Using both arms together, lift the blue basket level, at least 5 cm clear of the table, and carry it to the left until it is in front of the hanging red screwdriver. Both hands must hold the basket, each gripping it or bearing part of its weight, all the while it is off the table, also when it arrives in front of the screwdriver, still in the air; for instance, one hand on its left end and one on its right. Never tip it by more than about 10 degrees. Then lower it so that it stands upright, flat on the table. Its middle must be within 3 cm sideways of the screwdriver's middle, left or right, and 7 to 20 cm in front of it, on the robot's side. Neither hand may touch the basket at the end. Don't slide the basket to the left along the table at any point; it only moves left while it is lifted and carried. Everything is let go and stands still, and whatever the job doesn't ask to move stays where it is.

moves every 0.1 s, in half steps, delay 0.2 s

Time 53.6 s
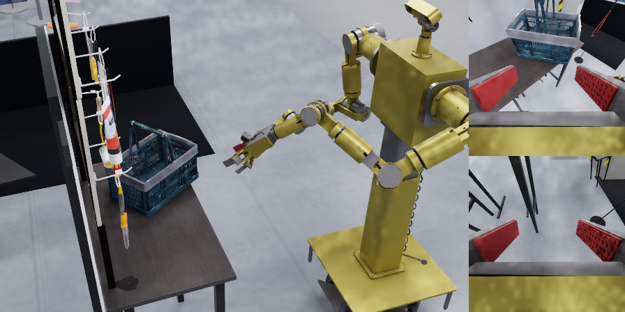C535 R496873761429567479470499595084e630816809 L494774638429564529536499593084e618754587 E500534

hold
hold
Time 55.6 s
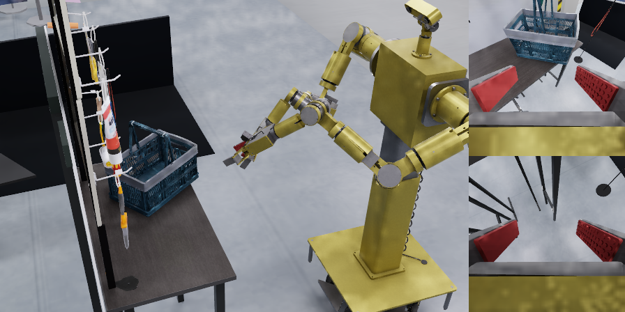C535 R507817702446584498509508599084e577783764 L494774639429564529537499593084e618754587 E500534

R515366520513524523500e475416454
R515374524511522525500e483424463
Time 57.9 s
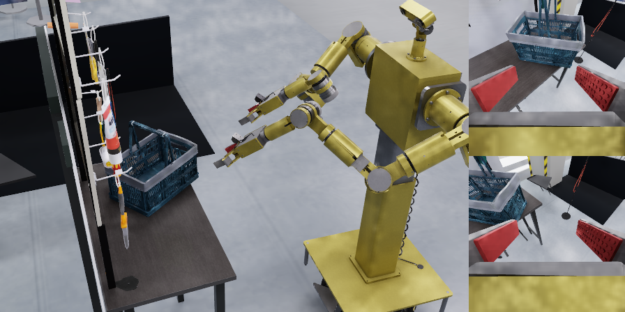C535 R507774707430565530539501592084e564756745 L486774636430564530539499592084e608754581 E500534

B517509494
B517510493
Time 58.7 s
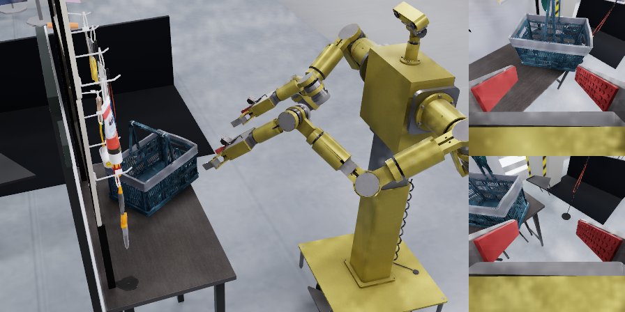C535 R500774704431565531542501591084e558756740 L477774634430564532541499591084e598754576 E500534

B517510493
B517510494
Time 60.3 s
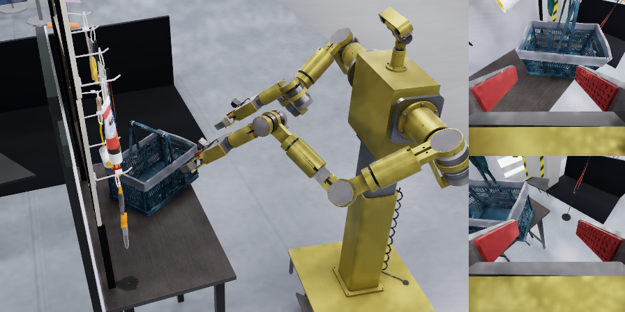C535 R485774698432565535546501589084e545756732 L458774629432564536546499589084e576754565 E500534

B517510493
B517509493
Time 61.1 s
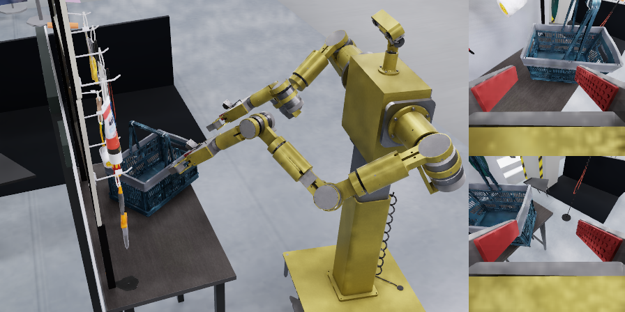C535 R478774696433565536548501587084e539756728 L450774627433564537548499588084e566754560 E500534

B517509493
B517509493
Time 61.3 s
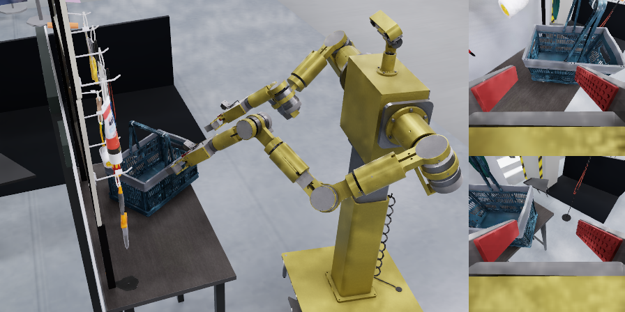C535 R476774695434565537549501587084e537756726 L447774627433564538549499587084e563754559 E500534

B517509494
B517510494
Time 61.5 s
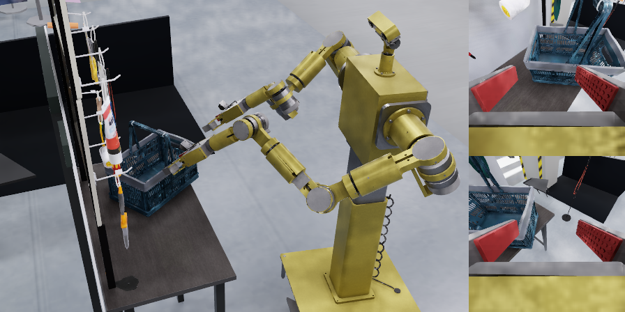C535 R474774694434565537550501587084e535756725 L445774626434564538549499587084e560754558 E500534

B517510494
B517510493
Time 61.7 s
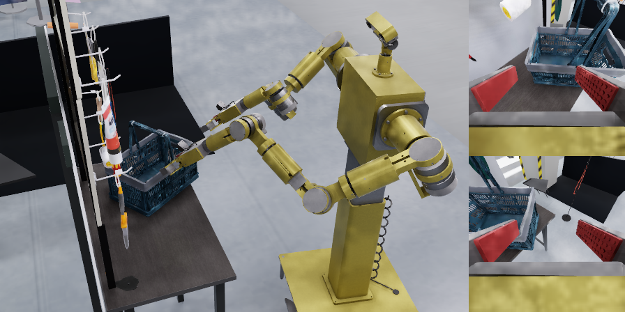C535 R472774694434565538550501587084e534756725 L443774626434564539550499587084e558754557 E500534

B517510493
B517510493
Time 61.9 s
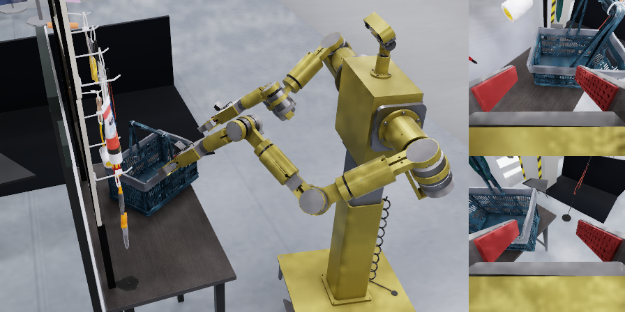C535 R470774693434565538551501586084e532756723 L440774625434564539550499586084e555754555 E500534

B517510493
B517509494
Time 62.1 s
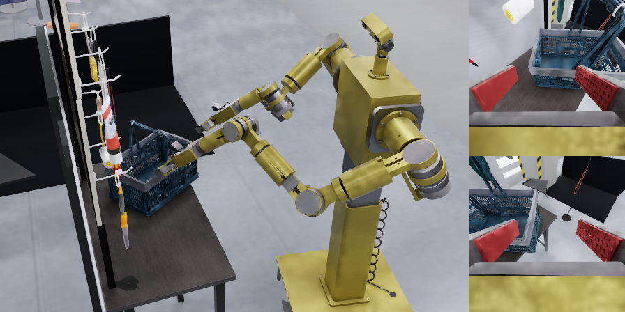C535 R468774693435565539551501586084e530756722 L438774625434564539551499586084e552754554 E500534

B517509494
B517509493
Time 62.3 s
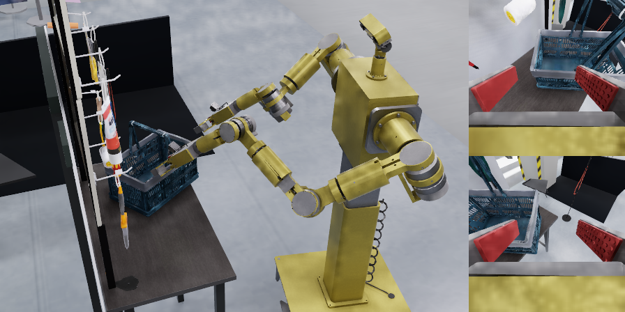C535 R467774692435565539552501586084e529756722 L436774625435564540551499586084e550754554 E500534

B517510493
B517510493
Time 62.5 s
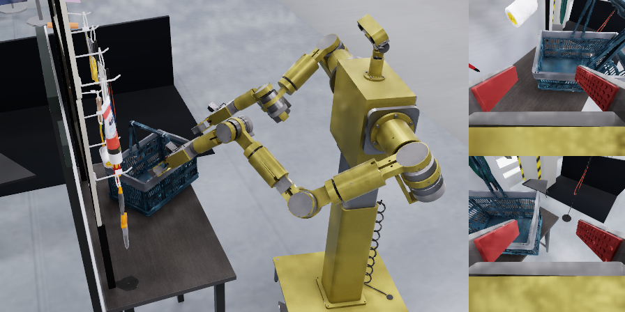C535 R464774691435565539552501585084e527756720 L433774624435564540552499586084e547754552 E500534

B517510493
B517510494
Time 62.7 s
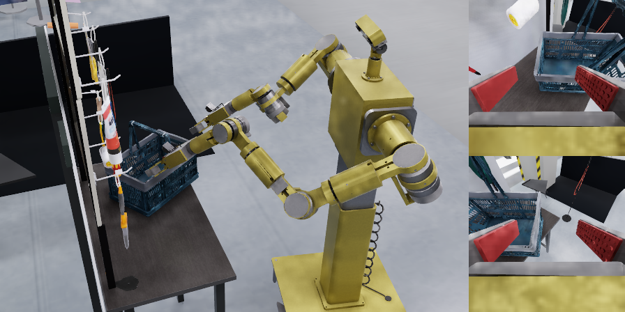C535 R463774691435565540553501585084e525756720 L432774624435564541552499585084e545754551 E500534

B517510494
B517510493
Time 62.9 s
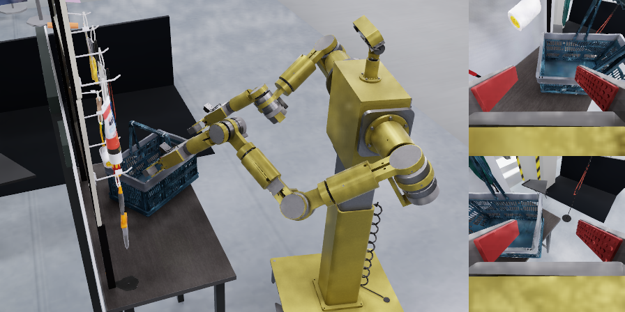C535 R461774690436565540553501584084e523756719 L429774623435564541553499585084e541754550 E500534

B517509493
B517509493
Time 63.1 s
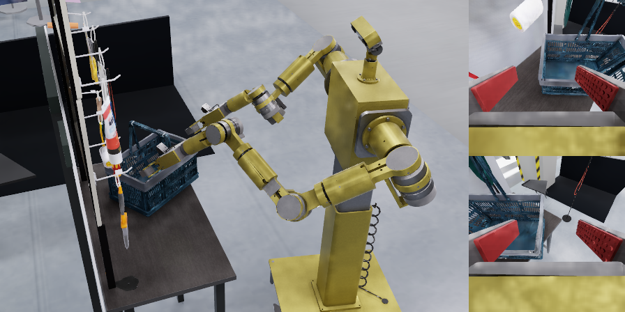C535 R459774690436565541554501584084e522756718 L427774623436564541553499585084e538754549 E500534

B516509494
B516510494
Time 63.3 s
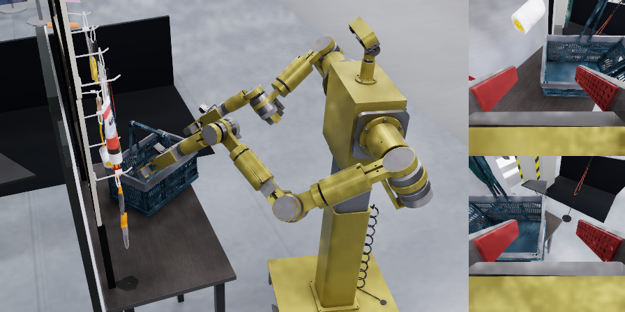C535 R457774689436565541555501584084e520756717 L424774623436564542554499584084e536754548 E500534

B516510493
B517510493
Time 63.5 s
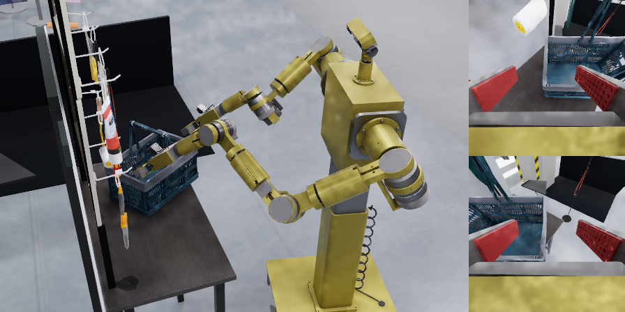C535 R456774689436565541555501584084e519756716 L423774623436564542554499584084e534754547 E500534

B513507495
B508505497
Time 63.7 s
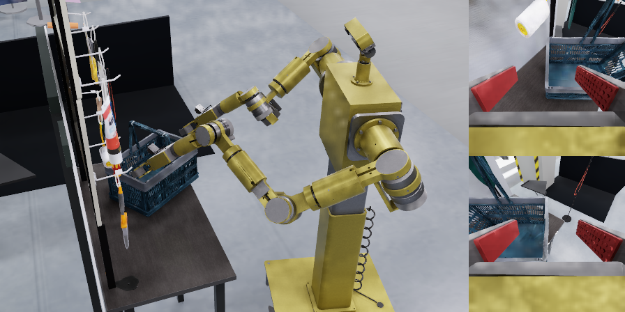C535 R454774688436565542555501583084e517756715 L420774622436564543555499584084e531754546 E500534

B504503498
hold
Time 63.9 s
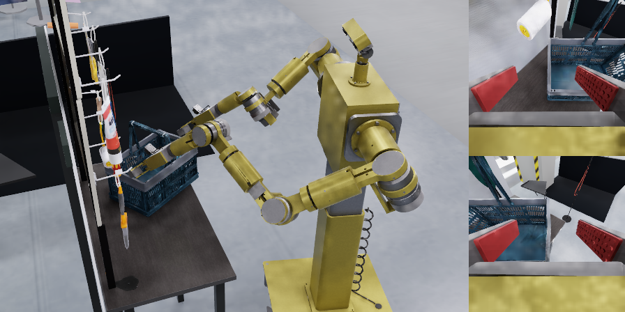C535 R452774688437565542556501583084e515756714 L418774622437564543555499583084e529754545 E500534

hold
hold
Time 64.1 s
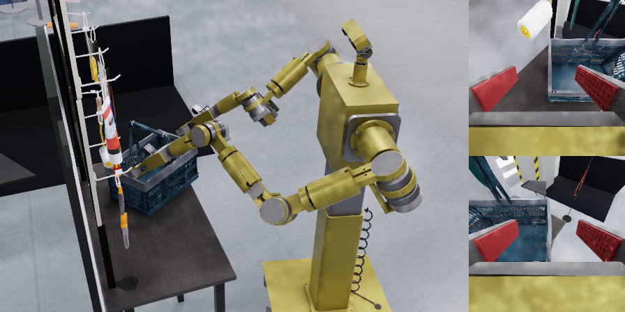C535 R452774688437565542556501583084e515756714 L418774622437564543555499583084e528754545 E500534

hold
R498508504502500500465 L498506502500500500465
R495516506502500500465 L493514505500500500465
R491520507500500498474 L491520509500502500473
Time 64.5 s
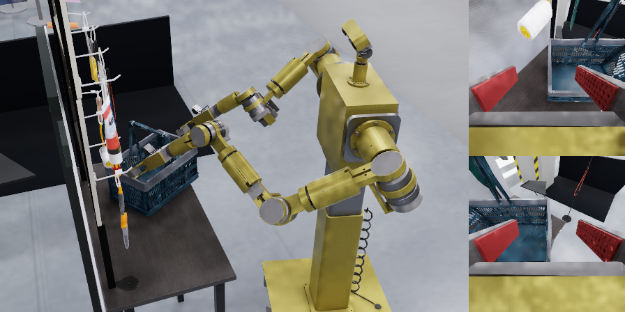C535 R452774688437565542556501583076e515756714 L418774622437564543555499583077e528754546 E500534

R491524509500500498494 L491522509500502500493
R491522511500500500507 L491522507500500500506
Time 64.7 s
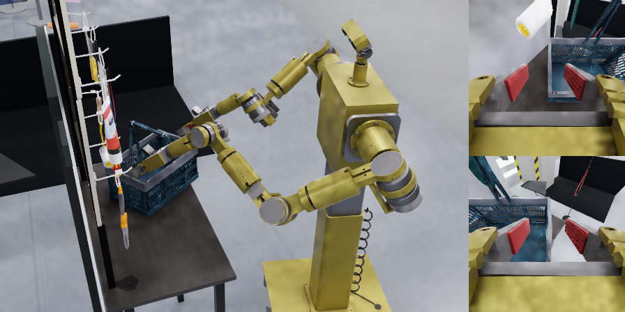C535 R451776688437565542556500583042e515757715 L417776623437564543556499583043e528754546 E500534

R491522511 L491524509
R491524509 L489524511
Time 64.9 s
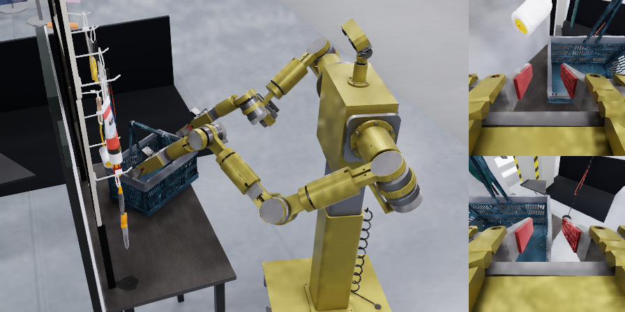C535 R450779690437565542556500583048e515759717 L416779624437564544556499583047e528755547 E500534

R491524509e510524503 L489522509e498494500
R491524511e510526503 L491522509e498492498
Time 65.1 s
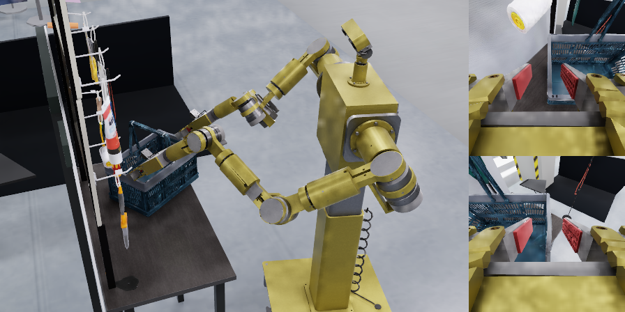C535 R449781690437565542556500583048e515760718 L415780625437564544556499583047e528755548 E500534

R491526509 L491526509
R491524507 L491522509
